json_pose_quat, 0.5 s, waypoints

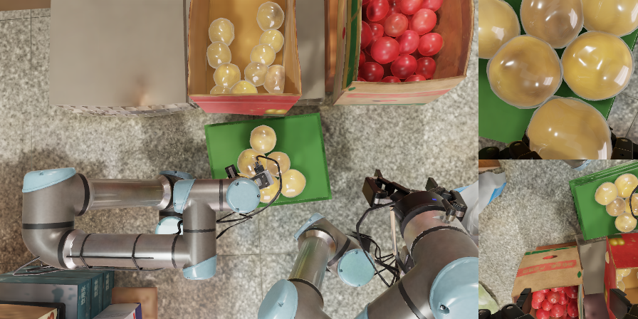R 261 -226 514, 46 -1 -89, 0 100 -1, 87. L 188 103 93, 3 14 -99, -83 -55 -10, 74. Camera 212 4 1205, 5 10 -99, 16 -98 -9
{"right": {"position": [0.261, -0.226, 0.514], "rotation": [0.235, -0.002, 0.972, -0.005], "gripper": 0.087}, "left": {"position": [0.188, 0.103, 0.093], "rotation": [0.069, -0.880, 0.470, 0.021], "gripper": 0.074}}

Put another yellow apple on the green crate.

{"right": {"gripper": 0.088}, "left": {"position": [0.188, 0.104, 0.071], "rotation": [0.070, -0.880, 0.470, 0.022], "gripper": 0.035}}
